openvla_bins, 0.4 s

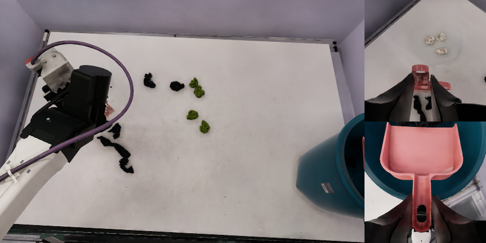R 403 146 396, 36 -26 90, 83 52 -18, 25. L -279 -67 598, -60 -48 64, 75 -62 23, 21. Camera 763, 1 -34 -94

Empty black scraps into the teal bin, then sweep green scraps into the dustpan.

129 128 135 121 124 129 0 128 128 128 128 128 128 0
